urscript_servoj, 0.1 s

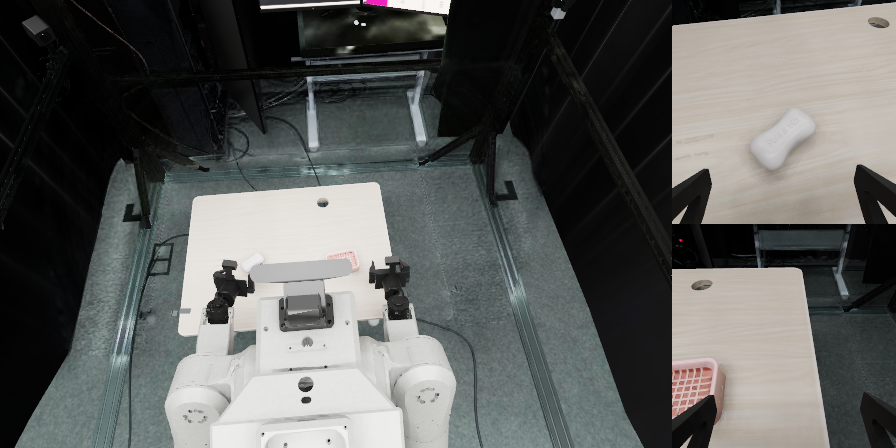R joints 31 -4 -4 125 -5 -26 1, 444 -249 131, 93 1 -37, 0 -100 -1, 89. L joints -27 13 6 -124 8 37 11, 455 259 124, 85 -17 -50, -20 -98 0, 89. Camera -147 -49 1407, 51 -3 -86, -8 -100 -1
servoj([0.5456, -0.0627, -0.0654, 2.1870, -0.0900, -0.4561, 0.0203]) # right
rq_move(3) # right
servoj([-0.4789, 0.2188, 0.0997, -2.1677, 0.1414, 0.6403, 0.1950]) # left
rq_move(3) # left

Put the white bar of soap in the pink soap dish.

servoj([-0.4160, 0.3487, 0.0982, -2.1250, 0.1631, 0.7139, 0.3175]) # left
